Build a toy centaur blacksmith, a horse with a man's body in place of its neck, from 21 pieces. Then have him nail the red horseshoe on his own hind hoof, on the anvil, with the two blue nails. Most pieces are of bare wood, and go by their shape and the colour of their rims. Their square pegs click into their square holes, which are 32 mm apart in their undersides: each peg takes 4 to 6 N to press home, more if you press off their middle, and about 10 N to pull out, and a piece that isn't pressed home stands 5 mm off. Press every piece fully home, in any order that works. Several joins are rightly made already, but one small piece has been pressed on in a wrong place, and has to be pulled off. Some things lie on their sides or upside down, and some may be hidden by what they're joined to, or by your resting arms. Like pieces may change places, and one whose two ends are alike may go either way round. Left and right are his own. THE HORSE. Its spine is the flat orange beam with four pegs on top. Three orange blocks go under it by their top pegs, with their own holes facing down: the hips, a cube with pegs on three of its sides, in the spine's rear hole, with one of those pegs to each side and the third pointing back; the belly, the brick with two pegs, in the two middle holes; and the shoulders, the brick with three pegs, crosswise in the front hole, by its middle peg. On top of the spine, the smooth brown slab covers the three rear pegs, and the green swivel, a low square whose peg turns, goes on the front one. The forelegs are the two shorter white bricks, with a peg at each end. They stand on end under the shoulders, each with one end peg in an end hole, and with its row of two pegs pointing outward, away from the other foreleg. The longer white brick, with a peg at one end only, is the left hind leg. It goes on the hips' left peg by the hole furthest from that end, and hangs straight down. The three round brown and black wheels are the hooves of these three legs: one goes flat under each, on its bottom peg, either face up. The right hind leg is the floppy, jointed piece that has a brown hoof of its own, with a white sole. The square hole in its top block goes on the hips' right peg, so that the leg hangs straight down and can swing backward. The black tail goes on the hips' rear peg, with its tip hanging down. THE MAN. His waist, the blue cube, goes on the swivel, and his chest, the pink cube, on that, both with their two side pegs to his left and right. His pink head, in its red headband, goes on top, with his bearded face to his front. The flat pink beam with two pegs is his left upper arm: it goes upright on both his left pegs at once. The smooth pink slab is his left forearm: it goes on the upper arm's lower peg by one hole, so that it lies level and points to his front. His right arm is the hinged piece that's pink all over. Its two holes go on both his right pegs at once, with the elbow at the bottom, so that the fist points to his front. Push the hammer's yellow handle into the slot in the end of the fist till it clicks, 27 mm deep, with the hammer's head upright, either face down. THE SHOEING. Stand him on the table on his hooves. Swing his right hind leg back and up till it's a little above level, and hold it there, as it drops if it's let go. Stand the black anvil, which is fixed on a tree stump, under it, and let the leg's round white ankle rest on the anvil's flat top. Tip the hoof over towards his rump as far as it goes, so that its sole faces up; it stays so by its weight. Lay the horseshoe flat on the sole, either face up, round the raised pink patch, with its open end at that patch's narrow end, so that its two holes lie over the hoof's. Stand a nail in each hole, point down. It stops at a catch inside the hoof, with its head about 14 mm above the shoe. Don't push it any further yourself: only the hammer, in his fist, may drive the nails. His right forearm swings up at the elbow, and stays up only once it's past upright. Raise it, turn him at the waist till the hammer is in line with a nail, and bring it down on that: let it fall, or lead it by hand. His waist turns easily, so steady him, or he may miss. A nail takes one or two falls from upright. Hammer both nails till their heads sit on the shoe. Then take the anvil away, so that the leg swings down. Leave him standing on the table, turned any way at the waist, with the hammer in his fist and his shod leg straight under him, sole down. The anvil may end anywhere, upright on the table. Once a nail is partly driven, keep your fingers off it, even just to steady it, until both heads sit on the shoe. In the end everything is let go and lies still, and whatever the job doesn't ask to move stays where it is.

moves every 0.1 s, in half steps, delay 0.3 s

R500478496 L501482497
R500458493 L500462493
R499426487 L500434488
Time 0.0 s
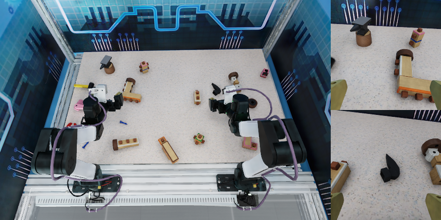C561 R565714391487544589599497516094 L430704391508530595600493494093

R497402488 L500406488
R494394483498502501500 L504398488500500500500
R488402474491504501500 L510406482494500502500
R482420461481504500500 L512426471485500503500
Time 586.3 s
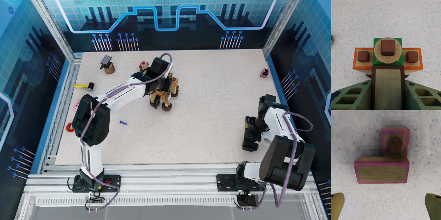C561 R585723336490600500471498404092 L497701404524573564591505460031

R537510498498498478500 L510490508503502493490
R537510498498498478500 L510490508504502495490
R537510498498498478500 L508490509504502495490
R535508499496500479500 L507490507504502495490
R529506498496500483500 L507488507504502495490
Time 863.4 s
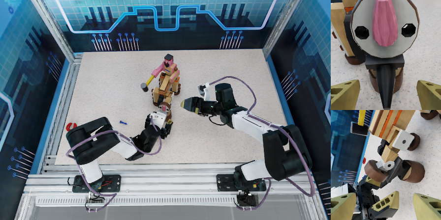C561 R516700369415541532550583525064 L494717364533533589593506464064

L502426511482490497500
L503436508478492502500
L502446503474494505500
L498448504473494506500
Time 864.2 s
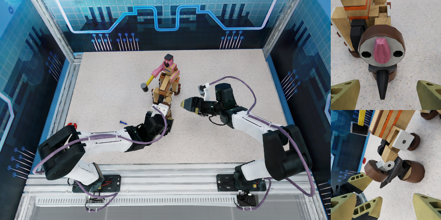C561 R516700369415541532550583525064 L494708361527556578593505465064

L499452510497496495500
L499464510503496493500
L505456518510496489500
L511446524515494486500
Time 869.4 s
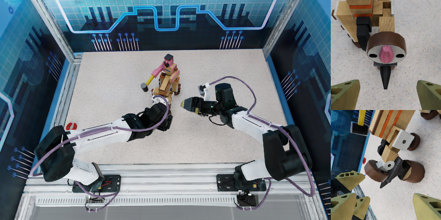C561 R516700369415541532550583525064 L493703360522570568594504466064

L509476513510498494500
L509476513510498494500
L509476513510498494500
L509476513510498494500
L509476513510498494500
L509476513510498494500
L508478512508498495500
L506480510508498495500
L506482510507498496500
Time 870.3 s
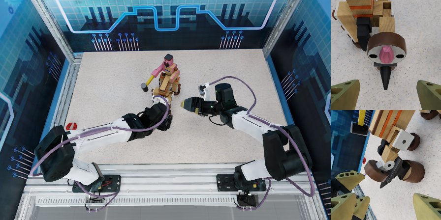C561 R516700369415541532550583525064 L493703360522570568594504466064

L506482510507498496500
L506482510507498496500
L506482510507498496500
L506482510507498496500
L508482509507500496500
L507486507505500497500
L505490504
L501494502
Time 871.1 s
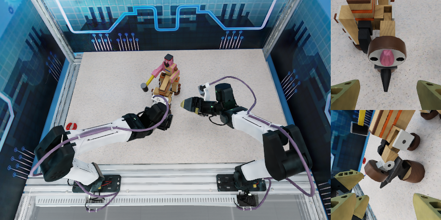C561 R516700369415541532550583525064 L493702361522568570594503467064

L501496502
L501496502
L503498505502500499460
L505500511502500499460
L505502516502500499479
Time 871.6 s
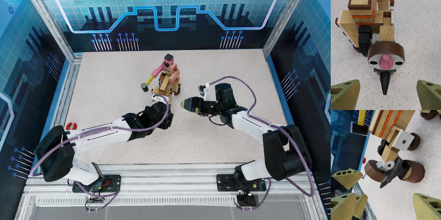C561 R516700369415541532550583525064 L493701361523567570594503467064

L506506520
L504512521
L504514521
L507514522
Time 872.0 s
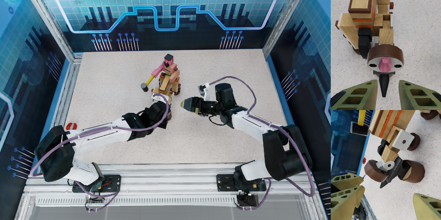C561 R516700369415541532550583525064 L494700362523566571594502467023

L512512523
L515512524
L514514522
L514508517496504500500
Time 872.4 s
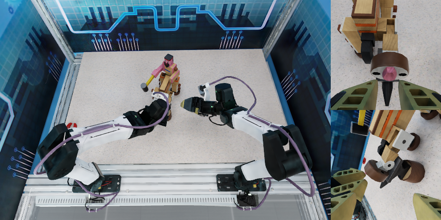C561 R516700369415541532550583525064 L494701365522566572595503469023

L513504513496506500500
L513502513496506500500
L510504512495506503500
L510510512493506504500
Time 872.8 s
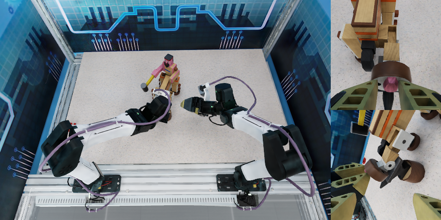C561 R516700369415541532550583525064 L495700369521565573595503470023

L510512512493506504500
L506518510492506505500
L505520511490506506500
L505522511490506506500
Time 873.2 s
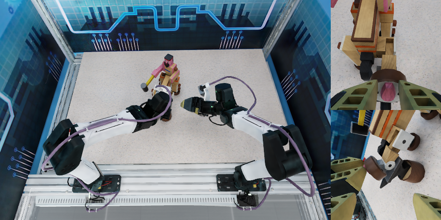C561 R516700369415541532550583525064 L497697372522563574595502470023

L506524510490506506500
L505530508490506506500
L505532508488506508500
L506532510490506506500
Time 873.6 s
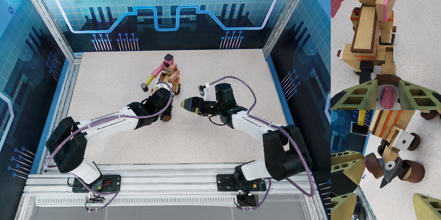C561 R516700369415541532550583525064 L498696375523562575595501470023

L506528510490506506500
L505532508492508505500
L508532509491508504500
L508532509491508504500
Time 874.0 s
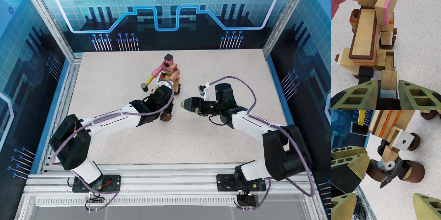C561 R516700369415541532550583525064 L499697378522563574595502470023

L511530510492506503500
L510524505494506502500
L511520502494506502500
L510516501496506500500
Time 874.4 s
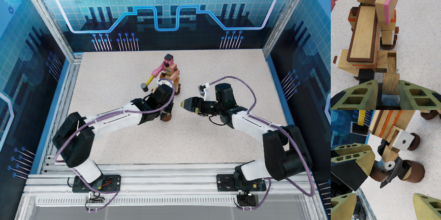C561 R516700369415541532550583525064 L499699380521565573595503470023

L510516501494506499500
L507518500496506500500
L507518500496506500500
L507518500496506500500
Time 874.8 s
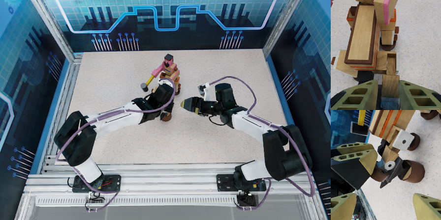C561 R516700369415541532550583525064 L499700380521565573595504470023

L506518498494506502500
L506520498494506502500
L506518498494506502500
L504514500496504500500
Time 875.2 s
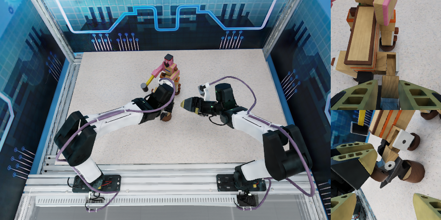C561 R516700369415541532550583525064 L499699380521565573595503470023

L504514500
L504512500
L504514500
L504512500
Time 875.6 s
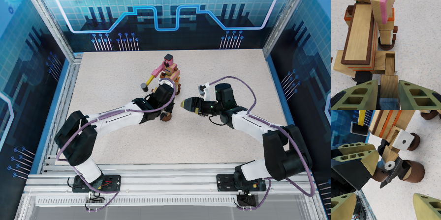C561 R516700369415541532550583525064 L500700380522565573595503469023

L504514500
L504514500
L504514500
L504512500
L504512500
L502510499
L502508499
L502508499
L502508499
L502508499
L501492497
L501474497
L495460489
L489456479
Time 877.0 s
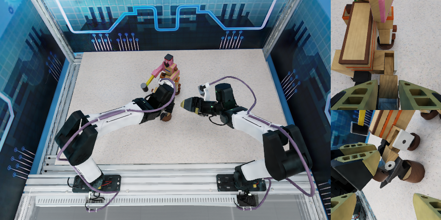C561 R516700369415541532550583525064 L500701380522566572595503468023

L479468459493502504500
L472468445495502503500
L470470434
L468486423
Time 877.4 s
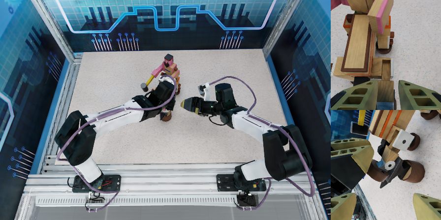C561 R516700369415541532550583525064 L501697381523565572595502468023

L463514417493498507500
L458530420492496510500
L457538433494494509500
L458542442495492508500
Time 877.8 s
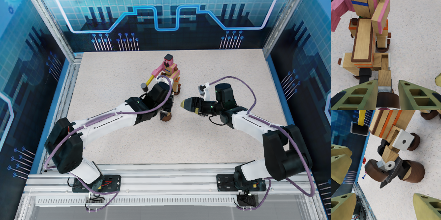C561 R516700369415541532550583525064 L499690374527563573594500466023

L465532461497492507500
L474530474498492504500
L478528484501492502500
L480524487501494502500
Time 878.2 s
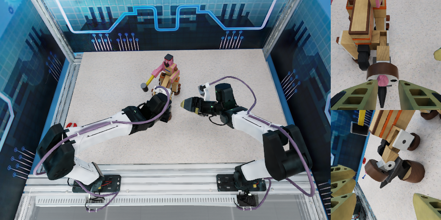C561 R516700369415541532550583525064 L496695365525566570594502465023

L486520493503494501500
L492514498503496498500
L493518500504496500500
L492524503
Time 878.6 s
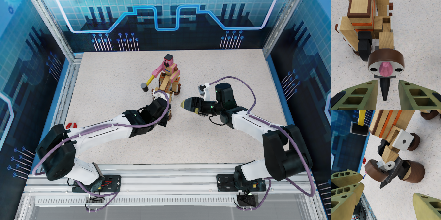C561 R516700369415541532550583525064 L494700363523568569594503466023

L493524504
L493526504
L491524504499496506500
L489522505499496506500
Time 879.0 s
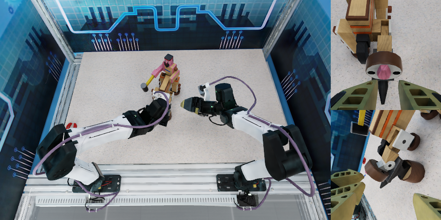C561 R516700369415541532550583525064 L495700364525566571594501466023

L488518503500496504500
L488514500
L488512500
L487514499
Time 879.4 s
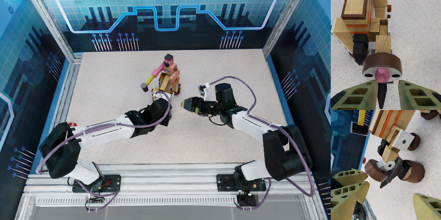C561 R516700369415541532550583525064 L496701365525566571594501466023

L486514497
L486516497499498506500
L486516497499498506500
L486516497499498506500
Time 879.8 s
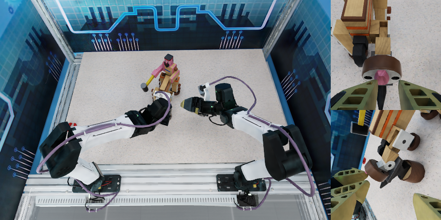C561 R516700369415541532550583525064 L497701366525566571594501466023

L486516497499498506500
L486516497499498506500
L485516495499498506500
L488512496
L492506498
L493502500
L493502500
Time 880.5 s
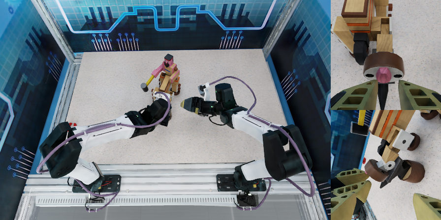C561 R516700369415541532550583525064 L496702365524567571594502466023

L493502500
L493502500
L493502500
L494502499
L496500500
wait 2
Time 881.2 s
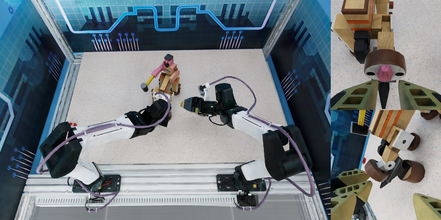C561 R516700369415541532550583525064 L495703365524567570594502466023

hold
L499498506
L500500512
L503500515
L509500518
L514494517
L515488519
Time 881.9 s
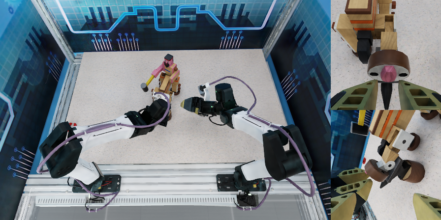C561 R516700369415541532550583525064 L494703366522567571594503467023

L516486521
L515482524
L513480525
L513480525
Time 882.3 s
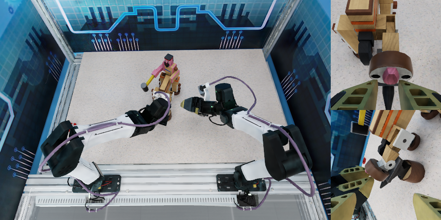C561 R516700369415541532550583525064 L494704367522567571594504467023

L512484523
L511490521
L512494519
L512496519
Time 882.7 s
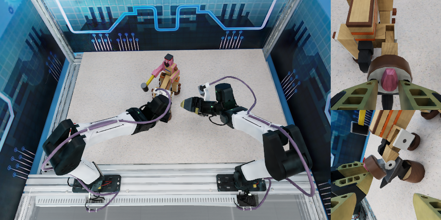C561 R516700369415541532550583525064 L496702370523566572594503467023

L512500519
L511504517
L510508515494502502500
L510510515492502503500
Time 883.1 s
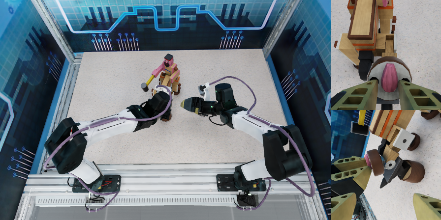C561 R516700369415541532550583525064 L497700373523564573595503468023

L510512515492502503500
L510516515492502503500
L509518513492504503500
L508518512492504503500
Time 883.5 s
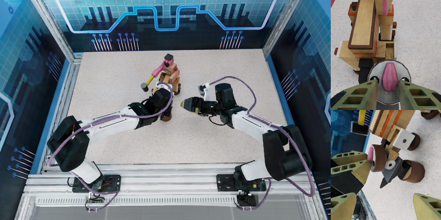C561 R516700369415541532550583525064 L498698376523564574595503469023

L509520511491504504500
L509522513491502504500
L506522510491502504500
L504522502491502504500
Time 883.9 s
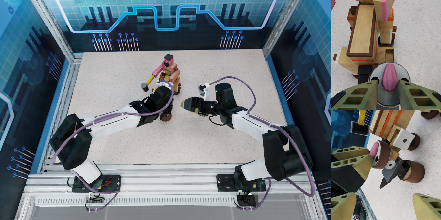C561 R516700369415541532550583525064 L499698378523563574595503468023

L502520499491502504500
L502520499491504504500
L502520499491502504500
L502520499491502504500
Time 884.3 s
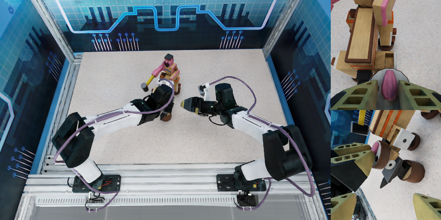C561 R516700369415541532550583525064 L499698379523563574595502469023

L502520499491502504500
L502520499491502504500
L502520499491502504500
L501520497492502505500
L498520494492502505500
L498520494493502504500
R516508495503500498500 L498492494493502504540
R531516489506498498500 L498466494493502504540
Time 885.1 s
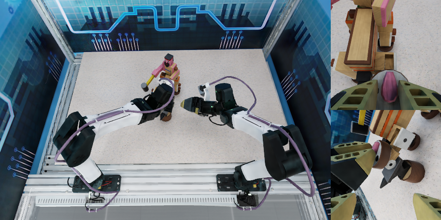C561 R516700369415541532550583525064 L500698380523564574595502469023

R530516491515496497500 L490440485492504505531
R517508494524494497500 L490414478496504500512
R501498497527490497500 L489410472497504499506
R498490501534490497500 L472416449498506497500
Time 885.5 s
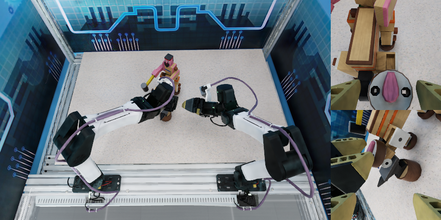C561 R518702368416542533551582525064 L499697380521566572595503469065

R497490502537490498500 L460424430498506497500
R497492502538490497500 L452434417497508495500
R498492504538490497500 L444458412493508497500
R497490507541490497500 L437482410491506501500
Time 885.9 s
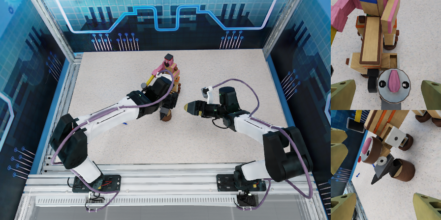C561 R520703368416540535552579534064 L496689378520568571595505469074

R497492507540490496500 L440494410489506502500
R496494505540490496500 L433502422488504500500
R496498505540490496500 L426508436487500499500
R498502504537492495500 L421514446487498499500
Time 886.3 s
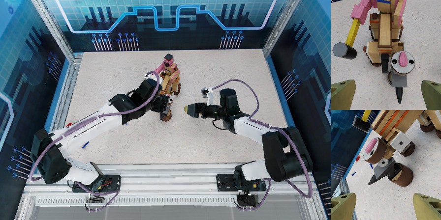C561 R520703369415536538551571548064 L486682368521568570595504468074

R498504504537492495500 L415522460486494500500
R497504507537492495500 L416526469486494500500
R497504507536492493500 L418530472486494500500
R498504504536492493500 L422532474487496499500
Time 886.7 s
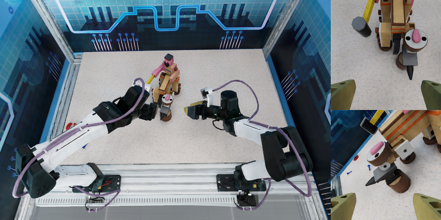C561 R519701369414531541551561561064 L475683361519572567595504470074

R498504504537490495500 L424532475487498499500
R498506504536490493500 L426530476487498499500
R497506502533492496500 L428530477489500498500
R499502503533492496500 L430530476489500498500
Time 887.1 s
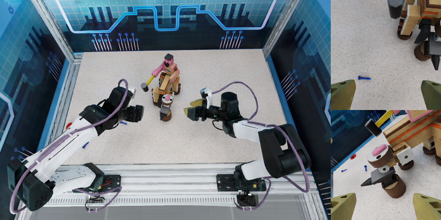C561 R519701370413526542550549572064 L459688360512576563598503478074

R499504503531492497500 L432532475489502498500
R499504503528494496500 L436530477489502498500
R501504502526494495500 L437532476489504498500
R501504502524496497500 L440530477489504498500
